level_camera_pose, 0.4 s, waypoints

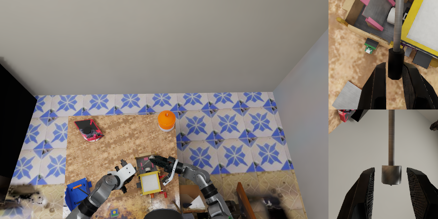R -33 974 242, -94 4 34, -23 -83 -51, 31. L -132 1034 176, 42 85 32, 59 1 -81, 13. Camera 1146, 1 90 44, 100 -2 0
R492743310406504534477417449031 L467759294542585532559501419013

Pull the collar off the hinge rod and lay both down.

R491743311406504535477417449000 L467759294542585532559501419000
